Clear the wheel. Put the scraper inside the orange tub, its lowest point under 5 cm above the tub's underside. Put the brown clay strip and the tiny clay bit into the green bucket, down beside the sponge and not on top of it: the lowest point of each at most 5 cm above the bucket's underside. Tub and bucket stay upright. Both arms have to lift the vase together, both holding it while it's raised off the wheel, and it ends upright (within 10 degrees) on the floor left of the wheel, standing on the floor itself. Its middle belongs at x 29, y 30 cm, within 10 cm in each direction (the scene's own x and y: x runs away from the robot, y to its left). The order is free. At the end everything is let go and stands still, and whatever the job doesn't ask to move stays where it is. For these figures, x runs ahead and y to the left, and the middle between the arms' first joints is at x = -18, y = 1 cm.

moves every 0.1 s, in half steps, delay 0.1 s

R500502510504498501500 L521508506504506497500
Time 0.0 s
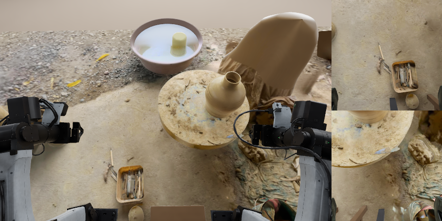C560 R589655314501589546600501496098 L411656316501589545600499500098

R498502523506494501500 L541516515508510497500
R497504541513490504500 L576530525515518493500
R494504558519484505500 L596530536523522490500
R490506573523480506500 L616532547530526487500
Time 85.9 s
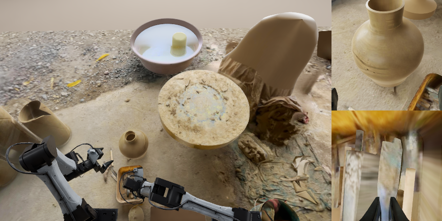C560 R451814295468589533595528516012 L416761324563548561570499429098

R502502502500500500519
R502502502500500500519
R502502502500500500516
hold
hold
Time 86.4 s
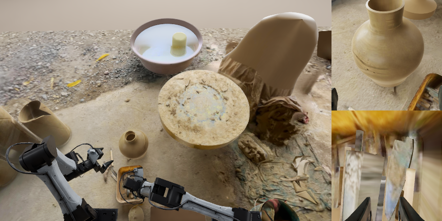C560 R451814295468589533595528516029 L416761324563548561570499429098

hold
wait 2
R502488500
R502474498
R502448498
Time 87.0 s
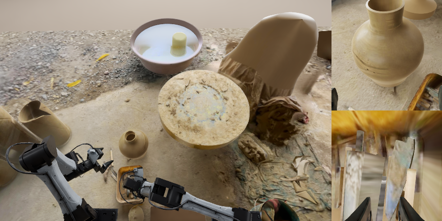C560 R452814294468589533594529516029 L416761324563548561570499429098

R494418501
R493378505
R485346509
R484320515503500506500
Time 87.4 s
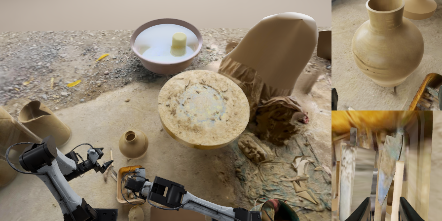C560 R457806293472591531596524515029 L416761324563548561570499429098

R485312517504500510500
R495334515503500508500
R507362515
R513400514
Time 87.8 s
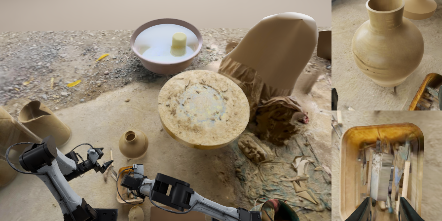C560 R455780294468589533595529516029 L416761324563548561570499429098

R516424511
R510446508
R503456506
R497462505
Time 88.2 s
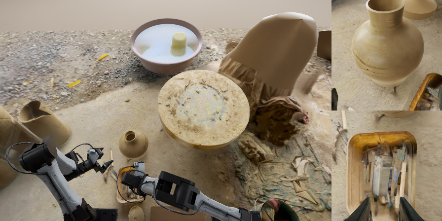C560 R458777294469589533595527515029 L416761324563548561570499429098

R495462505
R493460507
R491460508
R491460508
R491460508
R491460508
R491460508
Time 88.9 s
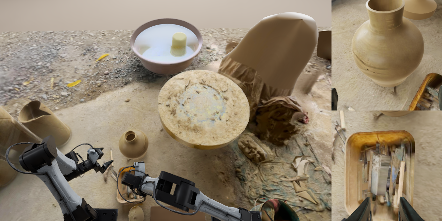C560 R458777294470590533595526515029 L416761324563548561570499429098

R491462508
R493474505
R500492500
R506506497
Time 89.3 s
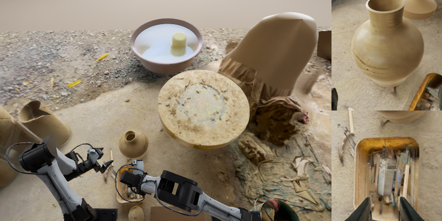C560 R456771296467588534594529516029 L416761324563548561570499429098

R505508495
R506508497
R504506497
R504506497
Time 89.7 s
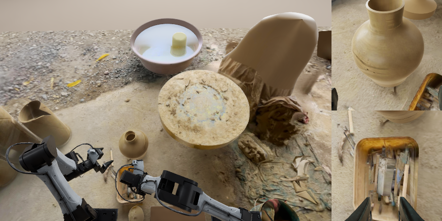C560 R457771296468589534595528516029 L416761324563548561570499429098

R504506497
R504506497
R504506497
R504506497
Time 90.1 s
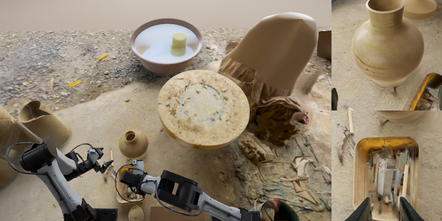C560 R457771296468589533595528516029 L416761324563548561570499429098

R504506497
R504506497
R504506497
R502506498
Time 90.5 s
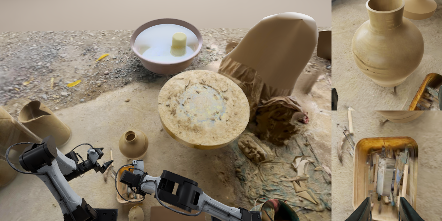C560 R457771296468589533595528516029 L416761324563548561570499429098

R501504496
R501504496
R502504498
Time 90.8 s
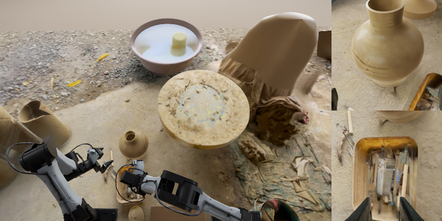C560 R457771296468589533595528516029 L416761324563548561570499429098

R500504498
R500504498
R499504496
R499504496
R500504498
R500504498
R500504498
R500504498
R500504498
done
